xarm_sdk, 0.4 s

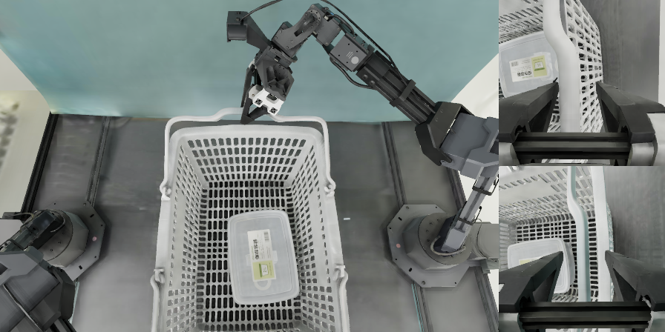R 204 8 318, -33 53 -78, 92 0 -39, 39. L -252 -9 252, 36 -43 -82, -91 4 -42, 37. Camera -142 8 840, 40 -2 -92, 0 -100 2
right.set_servo_cartesian([204.0, 8.0, 318.3, -153.3, -29.4, 76.0])
right.set_gripper_position(520)
left.set_servo_cartesian([-252.1, -9.1, 252.2, -153.0, -22.3, -103.1])
left.set_gripper_position(496)

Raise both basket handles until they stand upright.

right.set_servo_cartesian([194.9, 12.7, 300.5, -153.2, -27.8, 76.9])
right.set_gripper_position(528)
left.set_servo_cartesian([-248.9, -7.8, 258.8, -153.4, -23.1, -102.4])
left.set_gripper_position(508)
